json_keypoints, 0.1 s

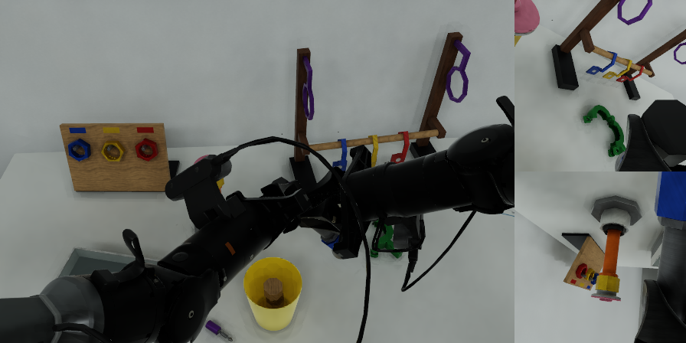R 358 -17 151, 29 72 -62, -95 27 -14, 22. L 360 14 177, 79 -51 -34, -17 -72 68, 33. Camera 10 33 579, 70 2 -71, -1 -100 -4
{"right": {"points": [322.3, -104.0, 225.9, 377.4, -22.8, 153.8, 337.7, -11.5, 148.1]}, "left": {"points": [265.0, 74.4, 217.8, 355.6, -5.5, 195.2, 364.5, 32.7, 159.0]}}

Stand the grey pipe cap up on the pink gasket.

{"right": {"points": [322.5, -103.9, 226.2, 388.9, -25.9, 155.6, 326.6, -8.2, 146.8]}, "left": {"points": [266.1, 75.4, 218.7, 359.6, 7.5, 184.9, 363.0, 21.8, 171.3]}}
